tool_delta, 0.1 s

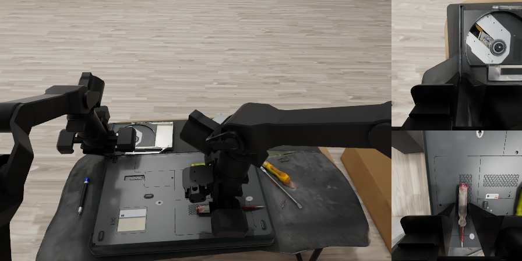R 46 529 309, -14 99 0, -6 0 100, 27. L -245 565 496, 0 96 27, 100 -1 3, 4. Camera 583, 0 70 72, 100 0 0

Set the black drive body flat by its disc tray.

R500500487500500500501 L500500500500500500513
